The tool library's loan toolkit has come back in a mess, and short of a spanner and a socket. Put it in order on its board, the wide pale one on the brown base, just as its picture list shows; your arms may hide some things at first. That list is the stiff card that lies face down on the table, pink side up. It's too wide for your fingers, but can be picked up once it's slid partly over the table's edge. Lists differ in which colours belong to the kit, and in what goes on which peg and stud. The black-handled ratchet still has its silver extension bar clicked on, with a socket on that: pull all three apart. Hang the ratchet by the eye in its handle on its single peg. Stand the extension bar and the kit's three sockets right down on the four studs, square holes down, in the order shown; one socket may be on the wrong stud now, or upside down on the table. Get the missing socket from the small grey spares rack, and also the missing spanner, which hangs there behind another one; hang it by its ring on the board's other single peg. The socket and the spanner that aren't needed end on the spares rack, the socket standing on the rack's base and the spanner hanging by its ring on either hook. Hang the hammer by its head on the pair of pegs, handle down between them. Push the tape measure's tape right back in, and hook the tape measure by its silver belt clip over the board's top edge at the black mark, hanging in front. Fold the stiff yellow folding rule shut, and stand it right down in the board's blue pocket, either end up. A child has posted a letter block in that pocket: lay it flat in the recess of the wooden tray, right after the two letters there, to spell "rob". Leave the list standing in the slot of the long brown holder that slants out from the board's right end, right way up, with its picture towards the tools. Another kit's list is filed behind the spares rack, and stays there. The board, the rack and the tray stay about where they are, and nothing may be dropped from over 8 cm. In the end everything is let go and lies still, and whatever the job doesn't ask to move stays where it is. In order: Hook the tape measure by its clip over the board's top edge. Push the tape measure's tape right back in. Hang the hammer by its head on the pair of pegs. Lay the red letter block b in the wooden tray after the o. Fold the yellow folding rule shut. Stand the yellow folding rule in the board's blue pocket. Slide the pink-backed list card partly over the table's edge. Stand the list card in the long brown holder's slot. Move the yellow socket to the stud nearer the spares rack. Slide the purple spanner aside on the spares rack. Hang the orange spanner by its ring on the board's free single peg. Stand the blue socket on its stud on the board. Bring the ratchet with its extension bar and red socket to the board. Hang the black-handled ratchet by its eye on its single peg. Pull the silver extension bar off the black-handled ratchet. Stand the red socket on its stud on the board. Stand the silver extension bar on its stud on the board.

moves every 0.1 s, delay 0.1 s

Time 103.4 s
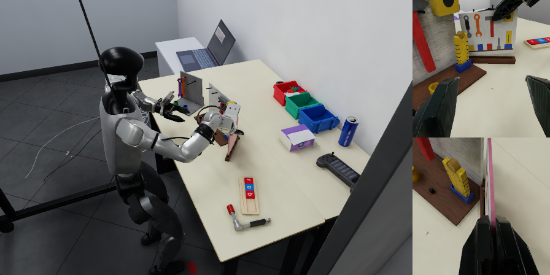C540 R531699501525569568594499466004e488676444 L482697521594514469469499405059e402673557

hold
R499502501
R499503501
R499504501
R501503501
R501504503
R502503504
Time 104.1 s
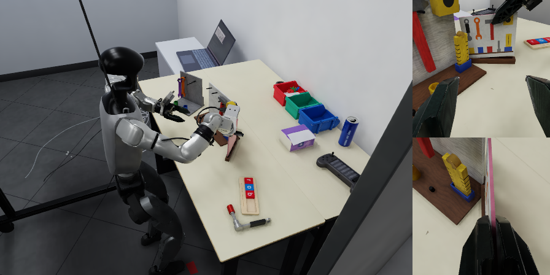C540 R530701501525570567594499466004e488677444 L482697521594514469469499405059e402673557

R501505502502500500497
R500506500503500499497
R500505499504500498497
R499503499505500498497
R499504497505500498497
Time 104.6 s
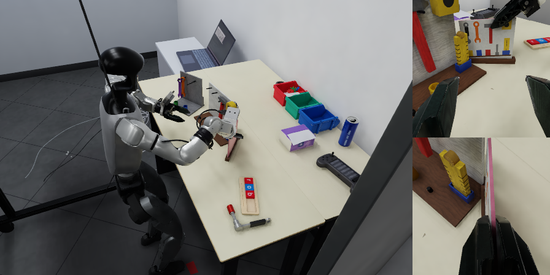C540 R530704502526566570594499466004e487680443 L482697521594514469469499405059e402673557

R498504496505500498497
R499503497503500499497
R499502498
hold
hold
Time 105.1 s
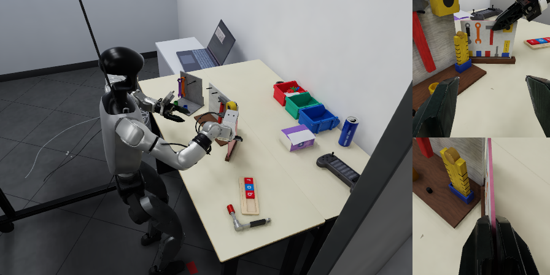C540 R530704501527563573594499466004e485683441 L482697521594514469469499405059e402673556

hold
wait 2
R500501499500500501515 L504504503501497501500
R500501499500500501515 L508508505501495503500
R498497495500500500512 L515515509502491504494
R497492491 L519521514503488506494
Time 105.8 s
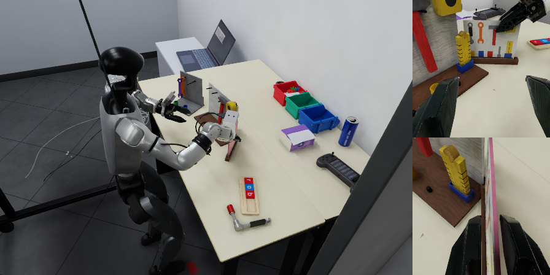C540 R530705500527563573594500466017e485683439 L485698521595515473473499404058e405676556

R494483483 L525526520504485508489
R492477479 L528529525505483510492
R494482469501501500500 L529530528503480514489
R496490463500502501500 L528529529501478517493
R502498451500505502500 L523526526498476522500
